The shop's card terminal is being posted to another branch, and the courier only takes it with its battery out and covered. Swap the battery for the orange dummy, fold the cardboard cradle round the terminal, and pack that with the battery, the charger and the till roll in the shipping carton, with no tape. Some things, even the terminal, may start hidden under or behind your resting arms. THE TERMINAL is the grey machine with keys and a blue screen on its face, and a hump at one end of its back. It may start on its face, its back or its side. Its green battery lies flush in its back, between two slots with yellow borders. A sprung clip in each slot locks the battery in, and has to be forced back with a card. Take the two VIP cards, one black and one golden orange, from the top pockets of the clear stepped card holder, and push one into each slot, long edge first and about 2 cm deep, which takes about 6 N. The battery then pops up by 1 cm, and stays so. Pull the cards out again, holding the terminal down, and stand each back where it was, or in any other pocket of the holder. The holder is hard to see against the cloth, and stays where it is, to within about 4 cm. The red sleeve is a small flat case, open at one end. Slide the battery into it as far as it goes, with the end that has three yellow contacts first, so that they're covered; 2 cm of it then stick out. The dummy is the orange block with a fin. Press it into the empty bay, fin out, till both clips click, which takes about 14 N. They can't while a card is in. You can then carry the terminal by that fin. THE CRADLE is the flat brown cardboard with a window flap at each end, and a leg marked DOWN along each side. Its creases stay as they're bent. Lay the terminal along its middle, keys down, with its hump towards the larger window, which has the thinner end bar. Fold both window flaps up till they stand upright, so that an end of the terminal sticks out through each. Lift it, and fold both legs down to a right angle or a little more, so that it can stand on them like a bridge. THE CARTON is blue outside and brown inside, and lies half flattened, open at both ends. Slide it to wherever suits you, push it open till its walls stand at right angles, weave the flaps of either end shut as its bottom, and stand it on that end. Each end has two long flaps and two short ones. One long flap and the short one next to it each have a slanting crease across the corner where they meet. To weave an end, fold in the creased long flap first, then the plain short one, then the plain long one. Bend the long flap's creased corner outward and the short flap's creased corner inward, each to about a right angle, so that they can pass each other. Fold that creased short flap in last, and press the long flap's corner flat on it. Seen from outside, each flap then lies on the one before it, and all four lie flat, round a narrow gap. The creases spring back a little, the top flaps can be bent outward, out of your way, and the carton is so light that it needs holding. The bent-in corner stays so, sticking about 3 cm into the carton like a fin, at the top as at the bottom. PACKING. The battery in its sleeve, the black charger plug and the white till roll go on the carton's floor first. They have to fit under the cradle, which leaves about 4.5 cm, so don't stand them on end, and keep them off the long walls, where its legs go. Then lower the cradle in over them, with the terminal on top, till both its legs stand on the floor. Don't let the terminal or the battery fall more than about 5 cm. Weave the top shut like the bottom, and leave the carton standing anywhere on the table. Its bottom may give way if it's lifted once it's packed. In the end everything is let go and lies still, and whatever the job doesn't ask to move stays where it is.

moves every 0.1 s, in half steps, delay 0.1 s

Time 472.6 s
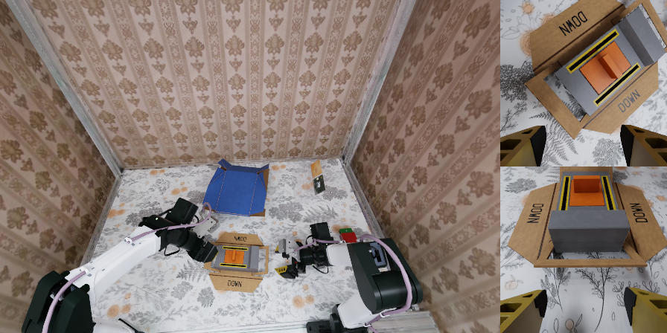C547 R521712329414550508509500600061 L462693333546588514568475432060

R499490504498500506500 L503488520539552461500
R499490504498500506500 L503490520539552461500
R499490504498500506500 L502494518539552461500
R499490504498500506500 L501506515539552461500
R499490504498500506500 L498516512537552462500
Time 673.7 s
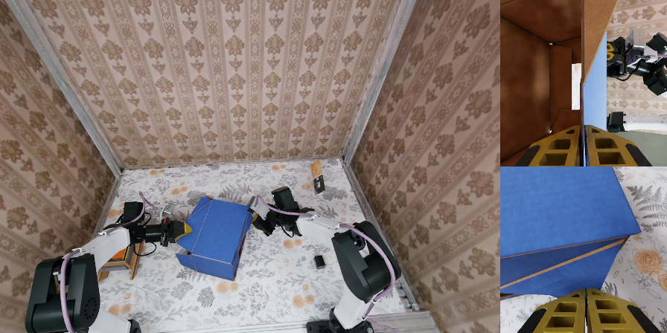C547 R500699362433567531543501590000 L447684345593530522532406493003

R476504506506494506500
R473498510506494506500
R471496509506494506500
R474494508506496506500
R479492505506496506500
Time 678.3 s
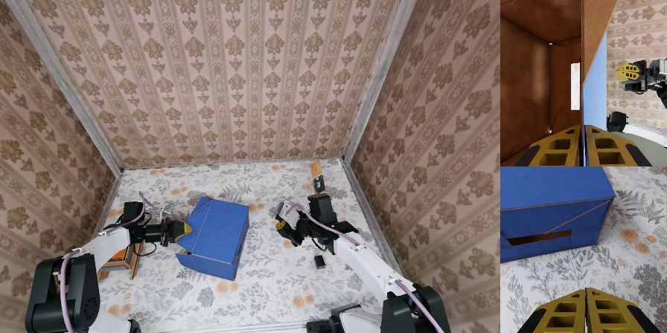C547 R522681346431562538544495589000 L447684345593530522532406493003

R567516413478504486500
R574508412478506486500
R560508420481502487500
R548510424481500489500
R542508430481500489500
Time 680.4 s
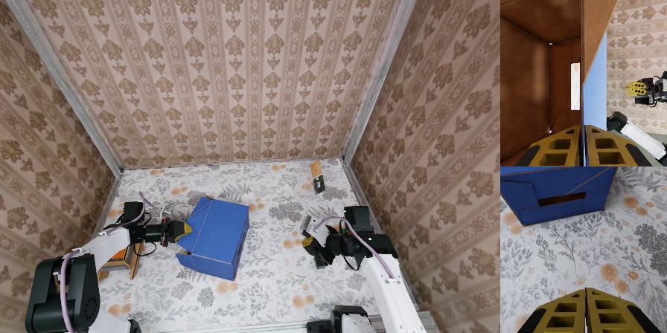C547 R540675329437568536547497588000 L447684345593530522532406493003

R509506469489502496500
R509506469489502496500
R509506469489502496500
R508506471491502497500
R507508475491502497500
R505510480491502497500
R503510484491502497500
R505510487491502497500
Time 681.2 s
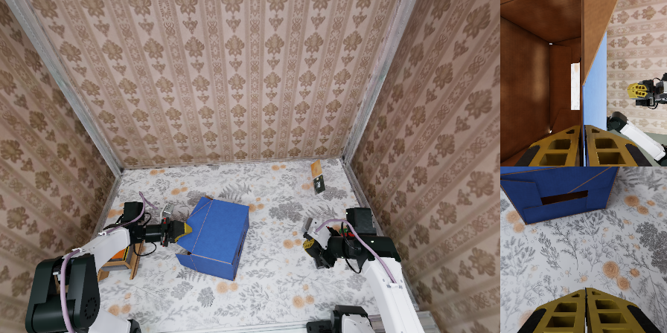C547 R540675327437569536547497588000 L447684345593530522532406493003

R505510487491502497500
R505510487491502497500
R504510489492502497500
R504510489492502497500
R504510489492502497500
R505510487491502497500
R505510487491502497500
R504510489492502497500
R504510489492502497500
R504510489492502497500 L506492500502502505498
R505510487491502497500 L511484500502504511498
R505510487491502497500 L516476502505506517498
R504510489491502497500 L519468500507506522498
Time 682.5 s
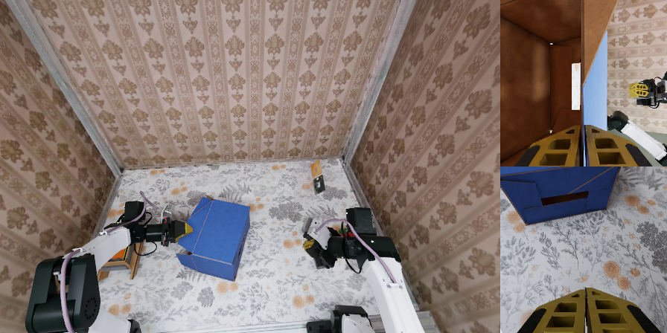C547 R540675327437569536547497588000 L448684345592532521534406492003

R504510489492502497500 L517460500507504522498
R504510489492502497500 L518454498507504522498
R504510489492502497500 L522446497510506525498
R504510489491502497500 L527440497513508528498
R505510487491502497500 L532436494515508531498
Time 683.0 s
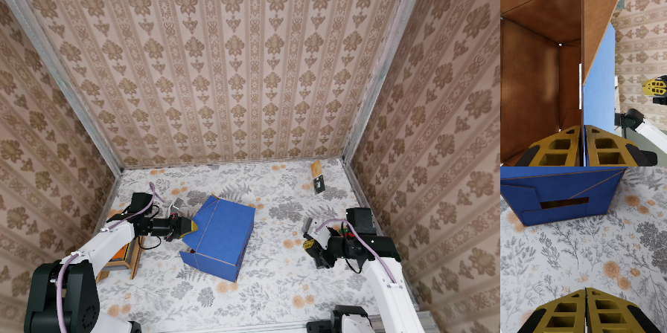C547 R540675327437569536547498588000 L453680345587546518548413488003

R504510489492502497500 L532436492516508533498
R505510491492502497500 L533440491515508535498
R505508493494502498500 L531444490517508536498
R505508493494502498500 L530450487517508536498
R505508493494502498500 L529454485517506536498
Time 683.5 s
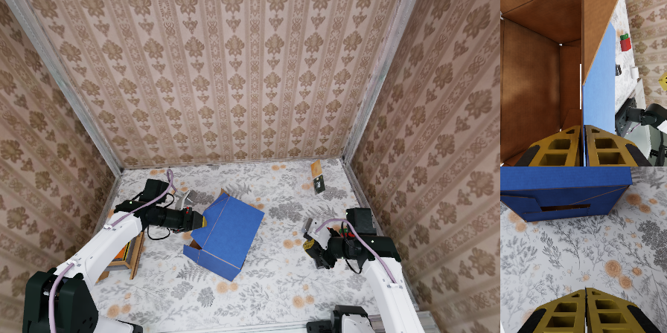C547 R540675326437569535547498588000 L462672345577563515564427475003

R505508493494500498500 L527458484517506536498
R503508492494500498500 L528462482517506536498
R503508492 L525468483517504536498
R502508494 L524472485520504535498
R502508494 L524480487520504535498
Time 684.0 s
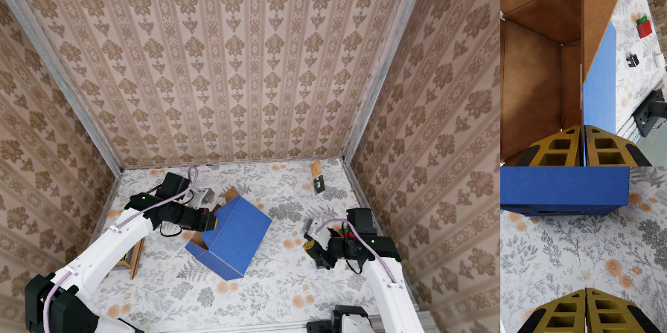C547 R540675326437570535547499588000 L471667341562576517576447462003

R502506494 L525484490520502535498
R502508494 L524490492520502535498
R502508494 L524496494519502536498
R502506494 L521502495521500537498
R502506494 L521508495523500538498
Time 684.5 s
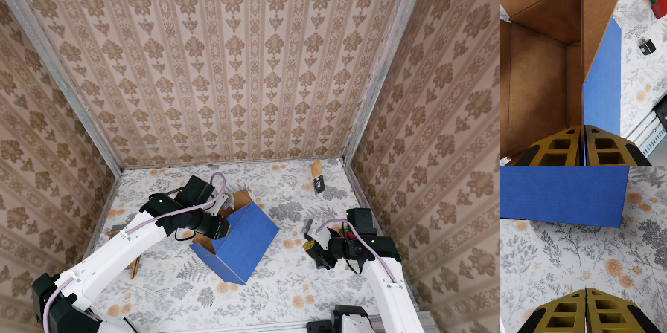C547 R540675326437570535547499588000 L480665335548585522580468449003

R502506494 L518516496523500538498
R501506496 L515524499525498538498
R501506496 L512534502526498541498
R503506497 L510542501527496544498
R503506497 L508554501526496545498
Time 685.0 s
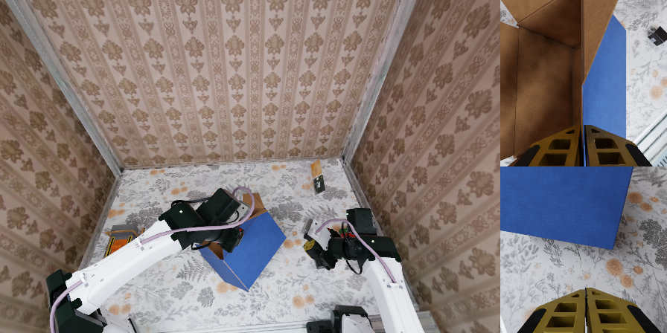C547 R540675326437570534547499588000 L489664330536588532579490440003

R503506497 L506562500526496547498
R501506496 L501572503522498546498
R501506498 L496578505518498545498
R501506498 L487578508511498540498
R501504498 L476582506507498541498
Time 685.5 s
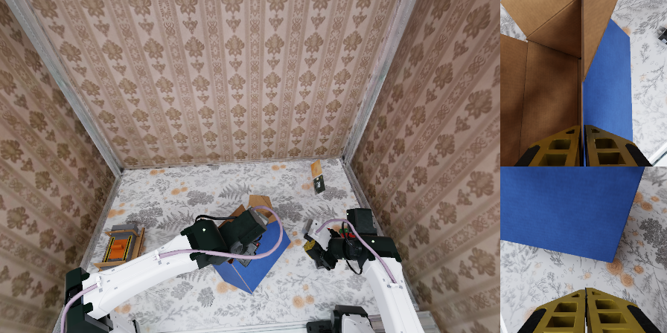C547 R541675325437570534547499588000 L497665326527584547577511437003

R501506498 L471586504502496541498
R501506498 L470590502502496541498
R501506498 L468592501500496542498
R501504498 L461592501496496541498
R501506498 L460596500495496543498
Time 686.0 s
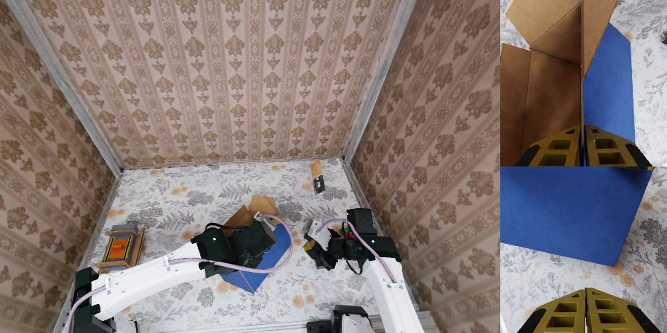C547 R541675325437570534547499588000 L500666325524580554576519438003

R501504498 L458600500495496545498
R501504498 L456598499493496544498
R501504498 L451596502491494543498
R501504498 L446594502487494542498
R501504498 L444594501487494542498
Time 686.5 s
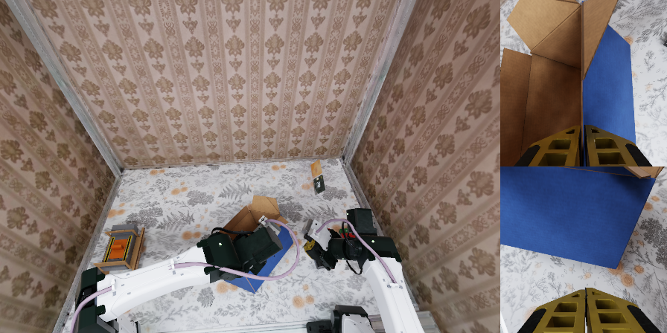C547 R541675325437570534547499588000 L502667325523578558575523438003

R500504500 L444594501485494541498
R502504501 L444596501485494541498
R502504501 L444594501485494541498
R502504501 L444596501485494541498
L442596501485494541498
L442596501485494541498
L444594501485494541498
L444592501486494540498
L444594501485494541498
L444594501485494541498
L444592501485494541498
L442596501485494541498
L442596501485494541498
L442596501485494541498
L444592501485494541498
L444592501486494540498
L442594501485494541498
L500500500500500500498
L500500500
L496508501
L492510504
L493508502
L497502501499500502498
L500500500500500500498
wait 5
L497502501
L497504501499500502498
L495508502
L493510502499498504498
L491512501
L491514501498498506498
L489518502497498508498
L487520502497498509498
L485522501497498509498
L484524503497498509498
L484526503496498511498
L482528502496498511498
L480530502495498513498
L480532502495496513498
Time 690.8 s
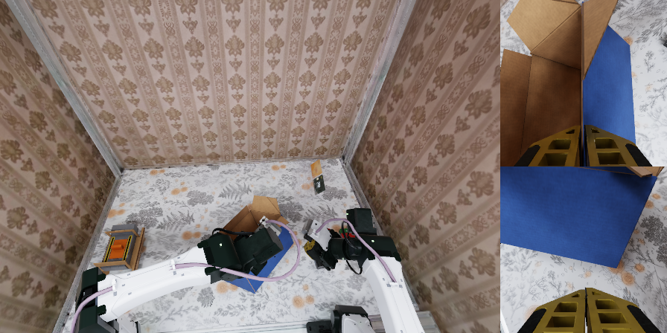C547 R541676325438571533547500588000 L503667325524578558575524438003

L480534502493496514498
L478536501493496514498
L477538500492496516498
L474542501492496516498
L472544501491496518498
L472546501491496518498
L470548502491496520498
L468550501490496522498
L466554501490496522498
L466556501489496524498
L463558502489496524498
L461560501489494526498
L460564500489494526498
L459566502488494528498
L457568502487494529498
L455570501487494529498
L453572500487494531498
L453574502487494531498
L451578502486494533498
L449580501486494533498
L447582500485494535498
L444584501485494537498
L444586501485492537498
L442590501484492539498
L440592502484492539498
L438594501483492541498
L438594501483492541498
L440592502484492539498
L440592502483492541498
L440592502484492539498
L440592502484492539498
L440592502483492541498
L440590502484492539498
L440592502484492539498
L438594501483492541498
L440590502484492539498
L440590502484492539498
L440592502483492541498
L440590502484492539498
L440592502483492541498
L438594501483492541498
L500500500500500500498
hold
L497504501
L494506504
L495504502
L497502501500500500498
L500500500
hold
hold
hold
hold
hold
L497502501
L496506501499500502498
L495508502
L493510502499500504498
L491512501498498506498
L489514500497498508498
L489516502497498508498
L487518502497498508498
L487520502497498509498
L486522504497498509498
L484524503496498511498
L482526502496498511498
L482528502495498513498
L480532502495498513498
L480534502495498515498
L478536501493498514498
L477538500492496516498
L474540501492496516498
L474542501491496518498
L472544501491496518498
L470546502491496520498
L468550501490496522498
L468552501490496522498
L465554502489496524498
L463556502489496524498
L461558501489496526498
L461562503489494526498
L459564502488494528498
L457566502487494529498
L456568504487494529498
L454570503487494531498
L453572502487494531498
L451574502486494533498
L448578503486494533498
L448580503485494535498
L446582502485494535498
L444584503485494537498
L442586503484492539498
L442588503484492539498
L439590504483492541498
L439590504483492541498
L439590504483492541498
L439590504483492541498
L439590504483492541498
L439590504483492541498
L440590502483492541498
L439590504483492541498
L439590504483492541498
L439590504483492541498
L439590504483492541498
L440590502483492541498
L439590504483492541498
L439590504483492541498
L500500500500500500498
hold
L497504501
L494506504
L495504502
L498502499500500500498
L501500498
hold
hold
hold
hold
hold
L497502501
L496504501499500502498
L496508501
L493510502499500504498
L491512501498498506498
L489514500497498508498
L489516500497498508498
L489518502497498508498
L489520502497498508498
L487522502497498509498
L485524499496498511498
L485526501496498511498
L483528500493498513498
L481530500493498513498
L480534502493498514498
L478536501493498514498
L477538500492498516498
L475540499491496518498
L474542501491496518498
L472544501491496520498
L470548502491496520498
L468550501490496522498
L468552501490496522498
L466554501489496524498
L463556502489496526498
L461558501489496526498
L461562501488496528498
L459564502488494528498
L457566502487494529498
L455568501487494529498
L454570503487494531498
L453572502486494533498
L451576502486494533498
L448578503485494535498
L448580503485494535498
L446582502485494537498
L444584503485492537498
L442586503484492539498
L442588503484492539498
L439592504481492540498
L440590502481492540498
L440590502481492540498
L440590502483492541498
L440590502483492541498
L440590502481492540498
L439590504483492541498
L440590502483492541498
L440590502481492540498
L439590504481492540498
L439590504483492541498
L440590502483492541498
L440590502481492540498
L439590504481492540498
L500500500500500500498
hold
L497504501
L497504501
L497504501
L500500500500500500498
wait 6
L498502499
L498506499
L496508499
L494510498
L492514497
L491514497
L489516496
L487518493
L484518490
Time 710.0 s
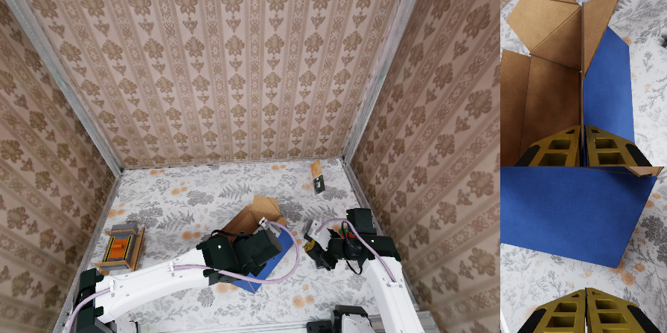C547 R541676325438571533547500588000 L503667324525577559575524438003

L482516490
L481516489
L477516488
L475518487498498506498
L473516486498498506498
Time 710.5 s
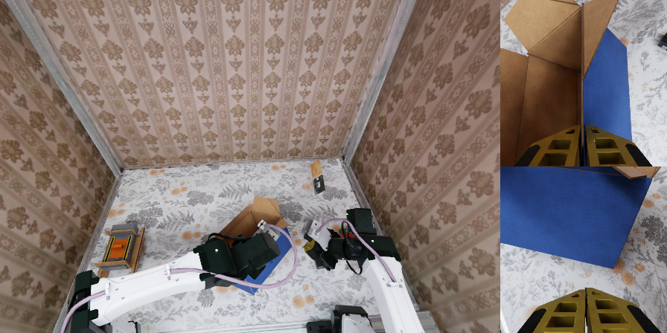C547 R541676325438571533547500588000 L502668322526577559574523437003

L475504487
L475498487
L477492488
L476488489
L481482493501494496498
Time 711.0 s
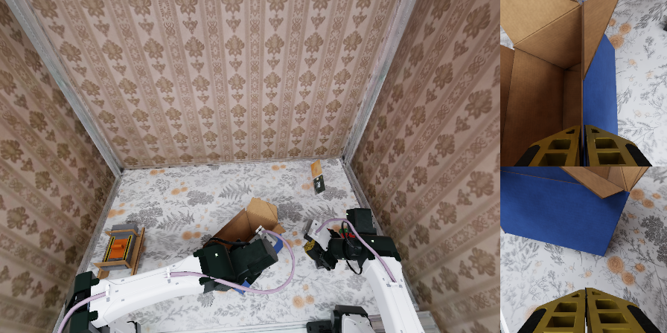C547 R541676325438571533547500588000 L499671320524578557573525436003

L485482495501494496498
L489482496501494496498
L489482496501496496498
L489482496501496496498
L489482496
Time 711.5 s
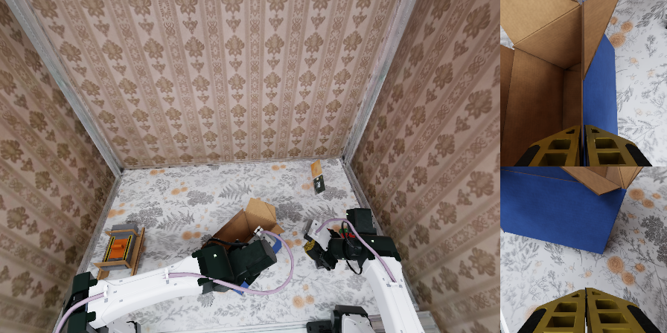C547 R541676325438571533547500588000 L499671320523578558573525437003

L489482496
L489482496501496496498
L489482496
L491482497
L492482497
L494482498
L494482498
L494482498
L494482498502498494498
L494482498
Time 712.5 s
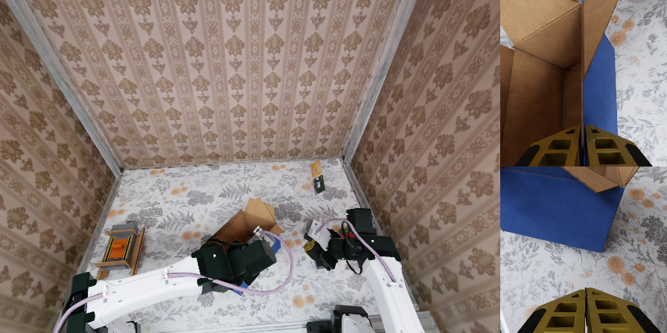C547 R541676325438571533547500588000 L498671320522579558573525437003

L496484499502498494498
L501484498502498494498
L503484499502498494498
L502484501503498492498
L502484501503498492498
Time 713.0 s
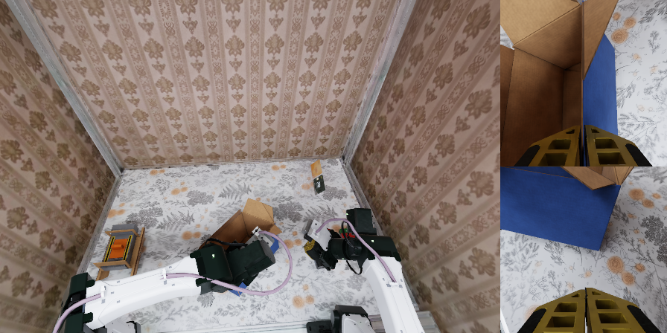C547 R541676325438571533547500588000 L497671320521579557573526437003

L502484501503498492498
L502484501503498492498
L504484501503500492498
L502484501503500492498
L502486501502500494498
L504486501502500494498
L506486502503500492498
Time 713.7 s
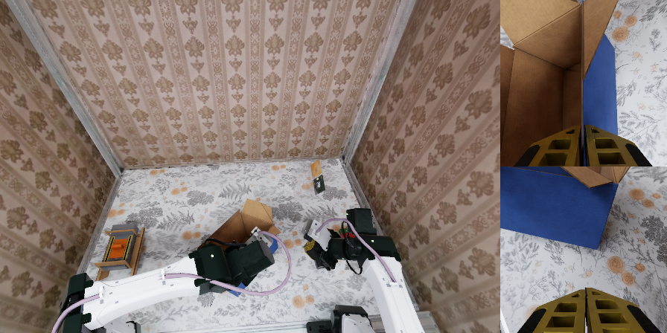C547 R541676325438571533547500588000 L496671319521579557573526437003

L506486502503500492498
L504490501502500494498
L502496501501500498498
L500500500500500500498
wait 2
L504498501
L504498501
L504498501
L504498501
L504498501
L504498501
hold
L502490501
L502484501
L501480504
L500474511
L498476525
L499478534504502495498
L498480546505502493498
L500480547505504491498
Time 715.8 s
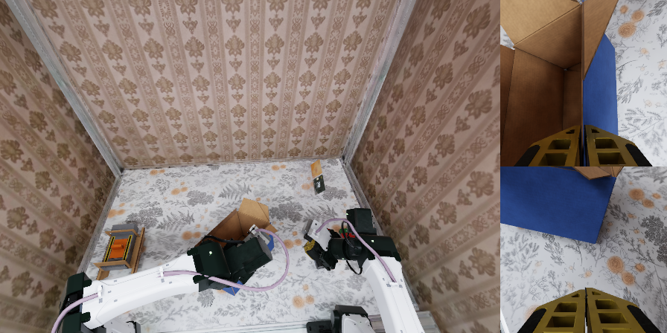C547 R541676325438571533547500588000 L493670321517580557574528438003

L504480548506506489498
L509482548505508487498
L510482548507508487498
L510482548507508486498
L513484541507510486498
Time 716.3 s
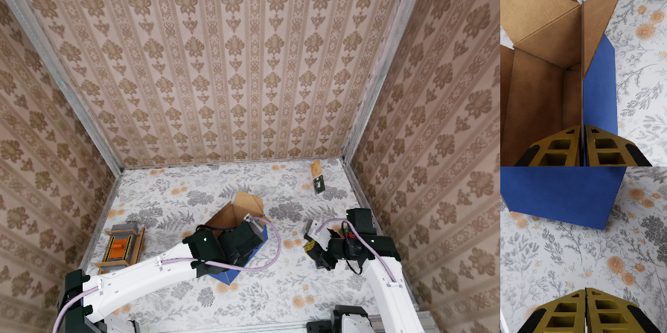C547 R541676325438571533547500588000 L489671329516581557574529439003

L516486538507510486498
L520490528507508486498
L520492520507508486498
L522496514505506487498
L521498512505506487498
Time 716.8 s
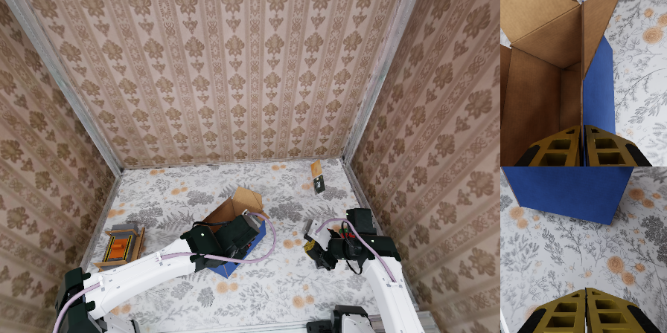C547 R541676325438571533547500588000 L489672333517580558573529438003

L525498507505506487498
L528500504504506489498
L532498499504506489498
L533500497504504489498
L536504496504504489498
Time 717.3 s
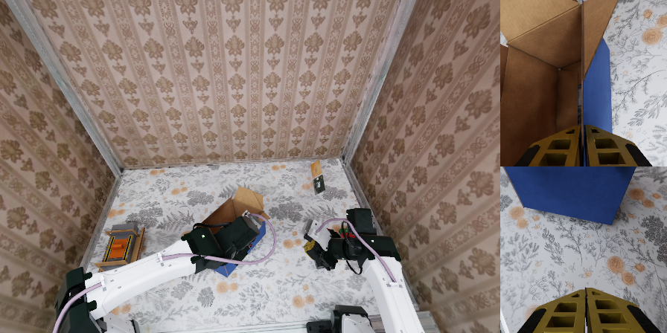C547 R541676325438571533547500588000 L489674333518579558573528438003

L538506494504504489498
L537506496504502489498
L539508499504502489498
L539510499504500489498
L540512500503500491498
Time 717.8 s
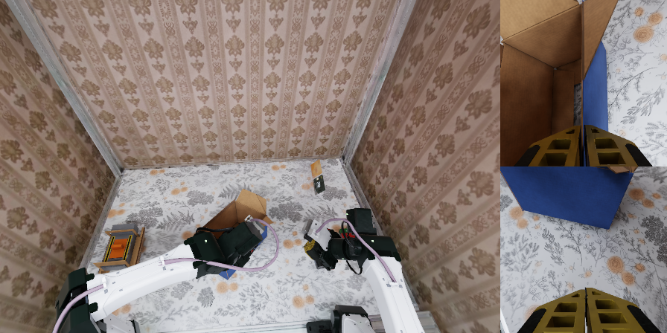C547 R541676325438571533547500588000 L491675330520579557572528437003

L540514500503500491498
L540516501503500491498
L537512505503500491498
L534512506505500491498
L534514506505500491498
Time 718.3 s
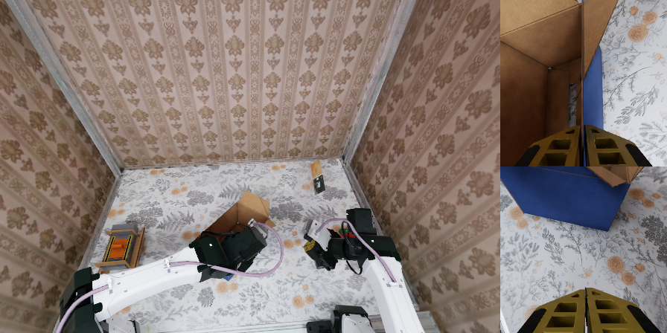C547 R541676325438571533547500588000 L493677329520580557572528437003

L532516505505500491498
L531516507503500491498
L528514510503500491498
L526512509503500492498
L526512509503502492498
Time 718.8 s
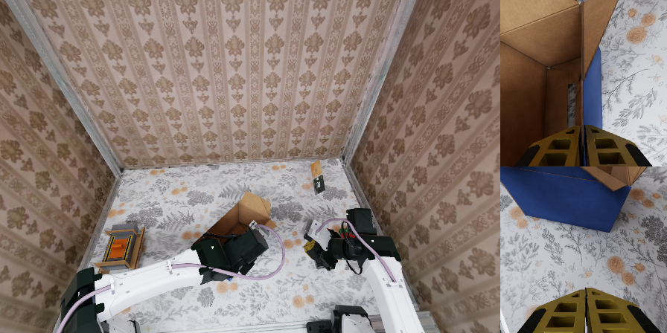C547 R541676325438571533547500588000 L494678328520579558573528438003

L524512509503502492498
L524512509502502494498
L525510507502502494498
L523510506502502494498
L523510506502502494498
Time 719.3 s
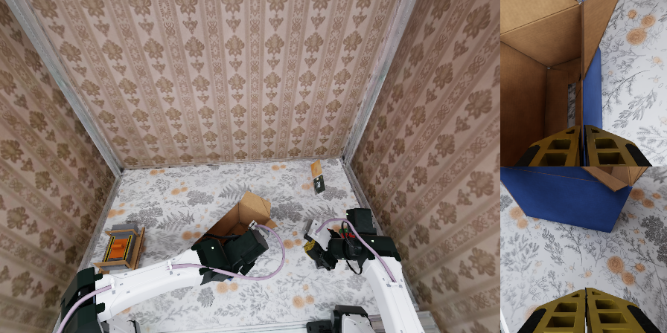C547 R541676325438571533547500588000 L495678328521578559573527438003

L523510506502502494498
L523510506502502494498
L523510506502502494498
L521510505
L516508503
L510506501
L508504503
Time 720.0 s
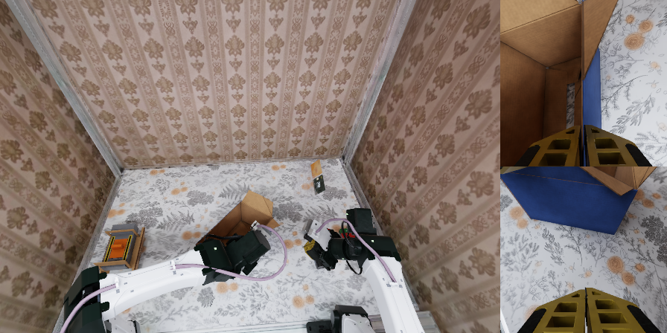C547 R541676325438571533547500588000 L496679329522577560574527438003

L508504503
L508504503
L508504503
L508504503
L508504501
L508504501
L508504503
L508504503
L508504501
L508504501499502497538
L508504503499502497538
L504502499498502499524
L500492500
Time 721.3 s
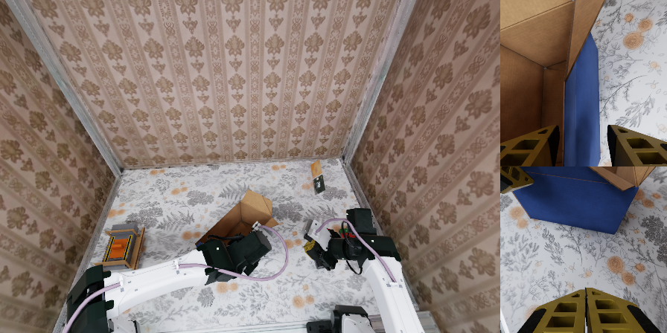C547 R541676325438571533547500588000 L497681329522578559573527438039

L500488500
L500488500
L500486500
L500488500
L500486500
L500488500
L500486500
L500486500
L500488500
L500488500
L500486500
L500486500
L500486500
L500488500
L500486500
R494506517502498505500 L498480495
R490512533504494512500 L495472490
R482524557507488522500 L492460480
R475526576513484530500 L487448472
